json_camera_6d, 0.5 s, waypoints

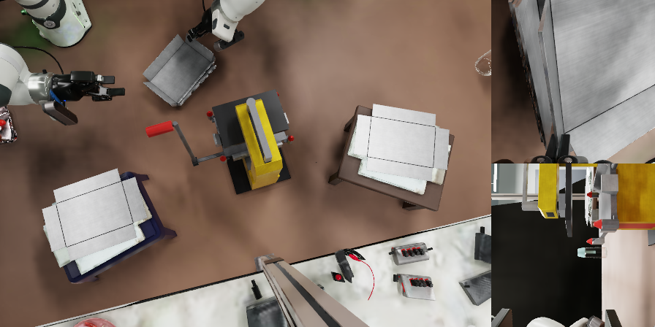R -361 -219 912, 100 -4 1, 0 21 98, 70. L -188 -437 1124, -66 13 74, -57 55 -61, 3. Camera 1078, 0 -21 -98
{"right": {"position": [-0.361, -0.219, 0.912], "rotation": [0.036, 0.977, -0.211, 0.000, 0.211, 0.977], "gripper": 0.070}, "left": {"position": [-0.188, -0.437, 1.124], "rotation": [0.485, 0.823, 0.294, -0.571, 0.553, -0.606], "gripper": 0.003}}

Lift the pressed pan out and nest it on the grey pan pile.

{"right": {"position": [-0.361, -0.219, 0.912], "rotation": [0.036, 0.976, -0.213, 0.003, 0.213, 0.977], "gripper": 0.070}, "left": {"position": [-0.184, -0.438, 1.120], "rotation": [0.485, 0.823, 0.294, -0.571, 0.553, -0.606], "gripper": 0.016}}
